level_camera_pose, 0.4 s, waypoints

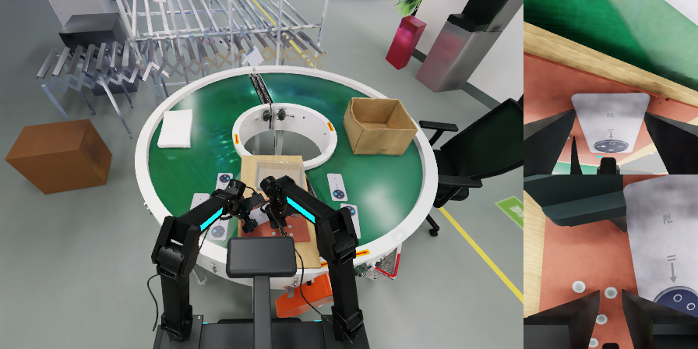R 68 851 457, -5 100 -2, -27 0 96, 23. L -23 851 484, 42 88 21, -45 0 89, 74. Camera 922, 2 76 64, 100 -2 0
R517713364495600498473500596023 L494713371542588521455500589074

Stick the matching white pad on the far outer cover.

R520708370494600498473501596024 L495713372544587523456499590058
